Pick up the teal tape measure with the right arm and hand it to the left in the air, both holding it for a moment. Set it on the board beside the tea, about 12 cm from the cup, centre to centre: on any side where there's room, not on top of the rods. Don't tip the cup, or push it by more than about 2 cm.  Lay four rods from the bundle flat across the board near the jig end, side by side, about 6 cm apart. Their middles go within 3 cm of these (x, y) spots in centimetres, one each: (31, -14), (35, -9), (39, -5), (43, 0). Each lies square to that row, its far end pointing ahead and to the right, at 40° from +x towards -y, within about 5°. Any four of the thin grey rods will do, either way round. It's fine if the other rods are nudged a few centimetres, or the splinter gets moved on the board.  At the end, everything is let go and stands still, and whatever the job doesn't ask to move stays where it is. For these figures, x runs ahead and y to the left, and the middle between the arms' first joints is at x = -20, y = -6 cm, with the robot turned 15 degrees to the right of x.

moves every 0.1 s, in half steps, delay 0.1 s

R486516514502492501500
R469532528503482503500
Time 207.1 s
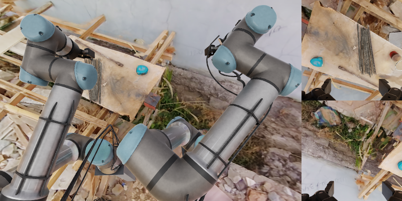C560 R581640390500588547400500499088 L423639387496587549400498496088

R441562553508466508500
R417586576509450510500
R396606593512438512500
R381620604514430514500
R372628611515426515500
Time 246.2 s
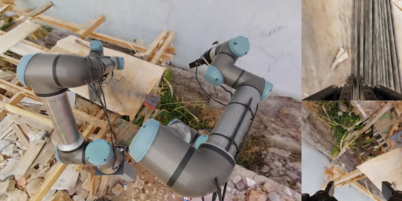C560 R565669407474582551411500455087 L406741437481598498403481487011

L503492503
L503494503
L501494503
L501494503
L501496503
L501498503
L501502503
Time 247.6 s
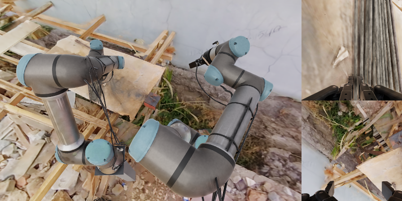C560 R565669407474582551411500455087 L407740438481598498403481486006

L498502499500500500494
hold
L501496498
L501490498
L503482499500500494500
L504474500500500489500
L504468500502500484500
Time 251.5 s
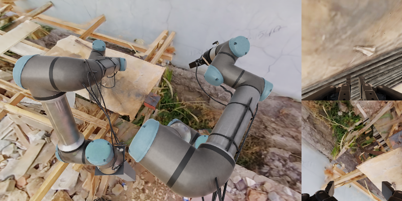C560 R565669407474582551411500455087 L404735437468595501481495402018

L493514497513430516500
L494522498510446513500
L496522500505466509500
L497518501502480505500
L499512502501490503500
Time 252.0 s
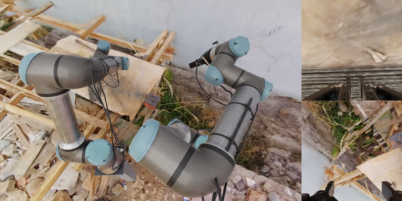C560 R565669407474582551411500455087 L402737436462592496512500401018

L500506500
L500504500
hold
hold
hold
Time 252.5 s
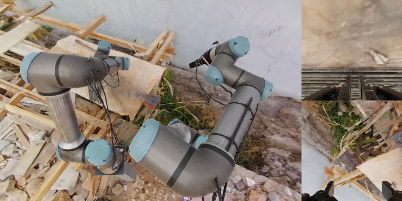C560 R565669407474582551411500455087 L402738436461592495514501401018

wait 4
L500502500
L500504500
L500506500
L500506500
L500508500
L501508498
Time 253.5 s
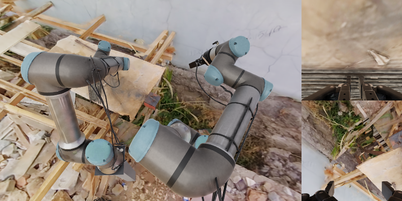C560 R565669407474582551411500455087 L402738437461592495514501401018

L501508498
L499508497
L499508497
L499508497
L499508497
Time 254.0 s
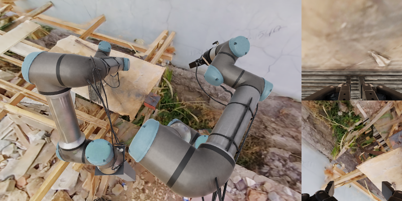C560 R565669407474582551411500455087 L403739437461592495514501401018

L499508497
L499508497
L499508497
L499508497
L499508497
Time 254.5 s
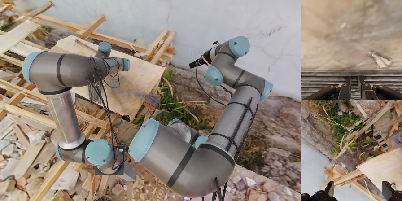C560 R565669407474582551411500455087 L403740437461592495514501401018

L499508497
L499508497
L500500500
hold
L500498500
L501496498
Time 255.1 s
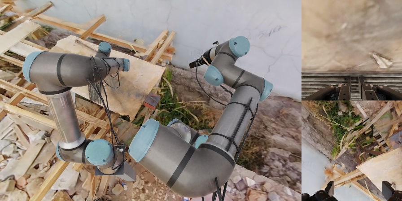C560 R565669407474582551411500455087 L403741437461592495514501401018

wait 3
L501498498
L502500496
hold
L503502497
L505502498
L509502499
L511500500
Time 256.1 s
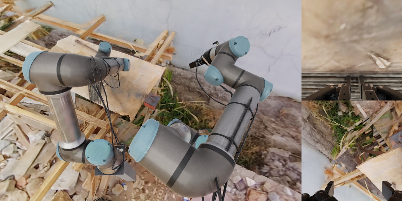C560 R565669407474582551411500455087 L403740437461592495514501401018

L513500501
L515502500
L515502500
L513502501
L508502501
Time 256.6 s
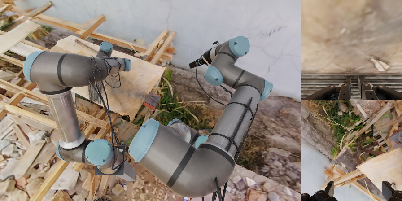C560 R565669407474582551411500455087 L405740437461592495514501401018

L504502500
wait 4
L502502501
L502504501
L504504502
L508504501
L510504502
L513504501
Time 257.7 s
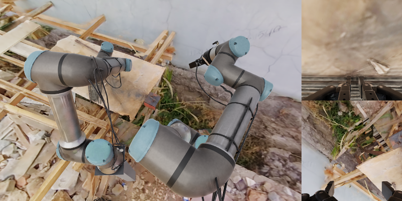C560 R565669407474582551411500455087 L406741437461592495514501401018

L513498501
L510492502
L506490500497512497500
L504488502496522494500
L502484501493542491500
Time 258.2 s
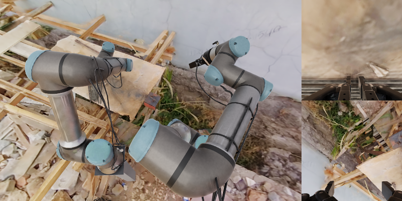C560 R565669407474582551411500455087 L408740437462592495512500401018

L500482500490560487500
L498484499487576484500
L498484499486586481500
L498490499485592479500
L500494500485594479500
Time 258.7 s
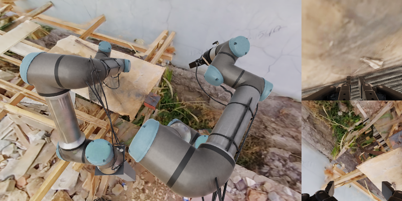C560 R565669407474582551411500455087 L408738437469595501477494403018

L500498500485596479500
L501500498485596479500
L501502498485598479500
L501502498485598479500
L501502498483598478500
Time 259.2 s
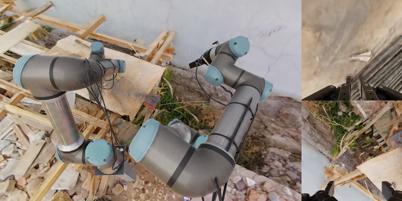C560 R565669407474582551411500455087 L409738437482598506432492427018

L500502500483598478500
L500502500485594479500
L501502498485590479500
L499502497488574482500
L499502497491562485500
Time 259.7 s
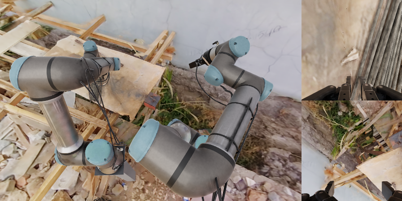C560 R565669407474582551411500455087 L409739437496600503405497468018

L498502499493540491500
L498502499496526494500
L498500499497514497500
L498500499498506499500
hold
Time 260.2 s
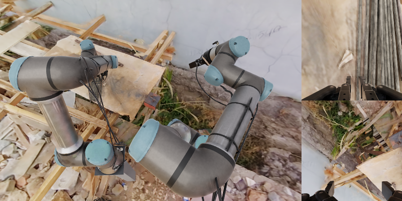C560 R565669407474582551411500455087 L409739437500600500401500485018

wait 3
L497502501
L497504501
L496504500
L497504501
L497504501
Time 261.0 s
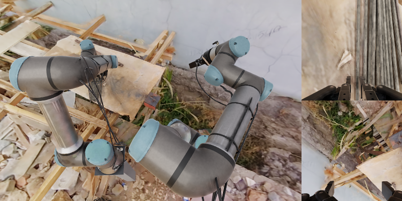C560 R565669407474582551411500455087 L408739436500600500401500486018

L499506502
L500506500
L500506500
L500508500
L501508498
L501508498
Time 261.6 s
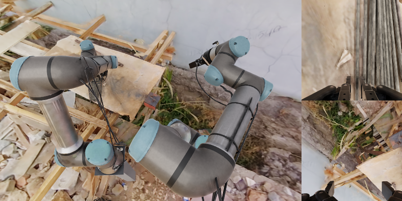C560 R565669407474582551411500455087 L408740437500600500401500486018

L501508498
L500508500
L500510500
L500508500
L501508498
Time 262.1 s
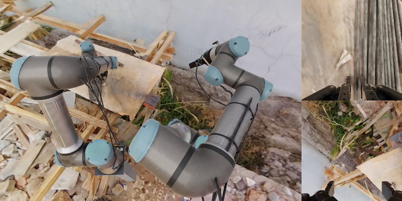C560 R565669407474582551411500455087 L408741437500600500401500486018

L501508498
L501508498
L501508498
L501508498
L501510498
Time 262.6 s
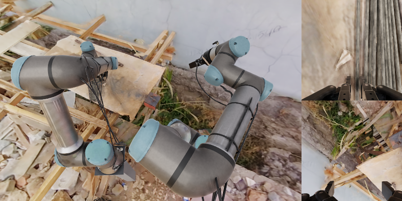C560 R565669407474582551411500455087 L408742437500600500401500486018

L500500500
hold
L501498498
L501496498
L500494500
L500494500
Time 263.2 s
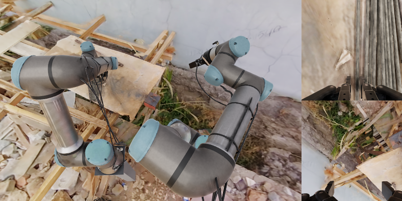C560 R565669407474582551411500455087 L408742437500600500401500486018

L500494500
L502496501
L502496501
L502496501
hold
hold
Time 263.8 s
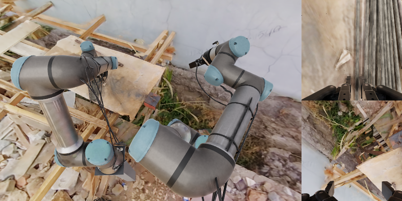C560 R565669407474582551411500455087 L408742437500600500401500486018

hold
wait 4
L501504498
L501504498500502500482
L500502500500502500482
L500502500500502500482
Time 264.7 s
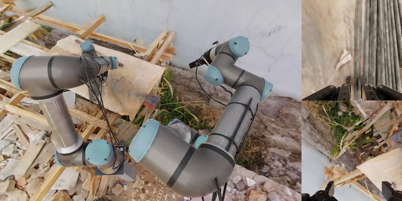C560 R565669407474582551411500455087 L408742437500600500401500486018

hold
L500502500500500500489
L500502500500500500495
L502484501500500500495
L502466501500500500495
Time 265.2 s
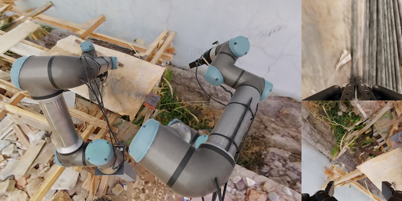C560 R565669407474582551411500455087 L408742437500600500401500486006

L508448501
L514430504
L514442504
L512458503
L507474503
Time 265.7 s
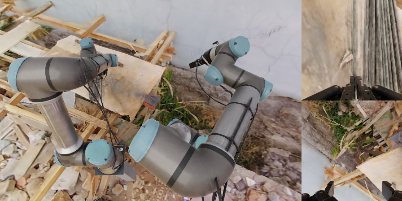C560 R565669407474582551411500455087 L410735437500600500401500486006

L504484502
L501490503
L499496502
hold
hold
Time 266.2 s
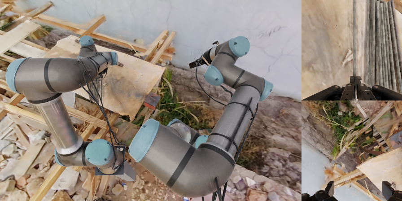C560 R565669407474582551411500455087 L410732437500600500401500486006

L498504499
L498504499
L498504499
L498504499
L499504497
L499504497
hold
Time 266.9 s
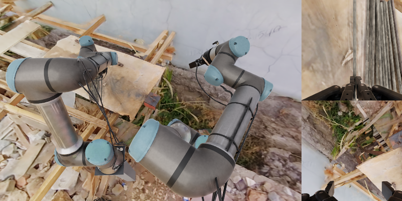C560 R565669407474582551411500455087 L410733437500600500401500486006

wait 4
L525498497500504500495
L548498494500510500495
L592498488500518500495
L628496484500524500495
L660496480502532501495
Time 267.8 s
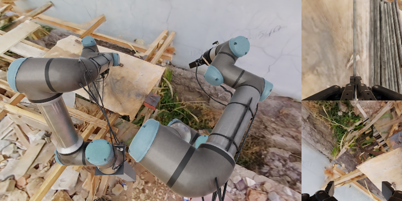C560 R565669407474582551411500455087 L417733436500600500400500491006

L681494476502536501495
L695494473502538501495
L701494471500538500495
L705494470500540500495
L705496470500540500495
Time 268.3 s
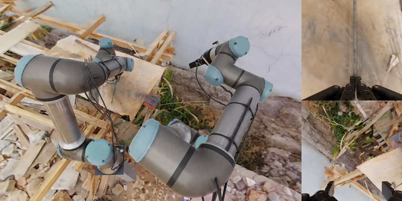C560 R565669407474582551411500455087 L445733432500600500401500510006

L708496469500540500495
L708496469501540498495
L703498470501538498495
L698500472501538498495
L658522479500530500495
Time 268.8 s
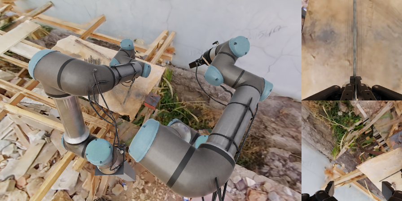C560 R565669407474582551411500455087 L475733428500600500405500530006

L619544484500522500495
L576554490502514501495
L544556494502508501495
L523542497
L512528498
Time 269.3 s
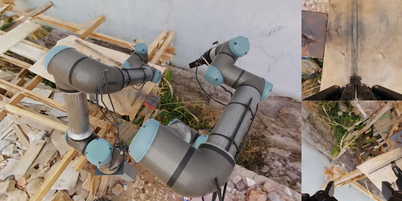C560 R565669407474582551411500455087 L490739426500600500408500539006

L504516500
L503508499
L502504501
hold
hold
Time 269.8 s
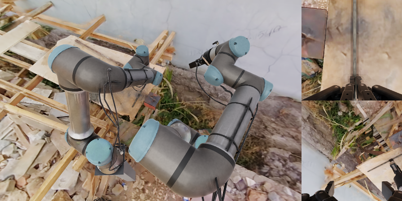C560 R565669407474582551411500455087 L490741426500600501408499540006

hold
hold
L500496500500500500514
L500496500500500500513
L500496500500500500513
L500496500500500500513
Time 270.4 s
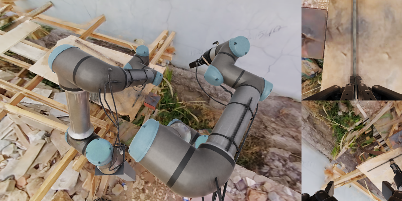C560 R565669407474582551411500455087 L490741426499600500408499540008

L498474499500500500510
L496452498
L458444482500492500500
L418444464500484500500
L373458445501476498500
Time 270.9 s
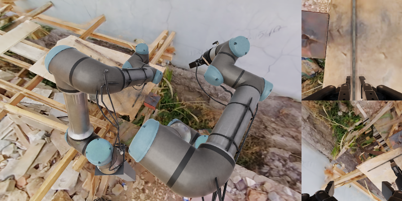C560 R565669407474582551411500455087 L488735425500600501408499538018

L341474430500470500500
L320486421500466500500
L312494416500464500500
L306498413500462500500
L305500412500462500500
